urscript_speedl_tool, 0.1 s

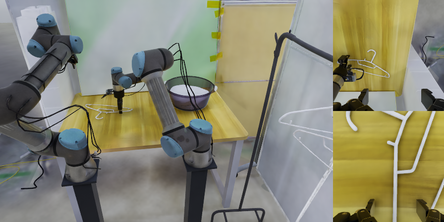R -334 858 1463, 0 100 0, -14 0 99, 70. L -555 444 1220, -9 88 47, -98 -1 -18, 88. Camera 871, 0 51 86, 100 0 0

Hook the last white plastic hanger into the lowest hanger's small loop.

speedl(in_tool([0.000, 0.000, 0.000, 0.00, 0.00, 0.00]), a=5) # right
rq_move(63) # right
speedl(in_tool([0.000, 0.000, 0.000, 0.00, 0.00, 0.00]), a=5) # left
rq_move(0) # left
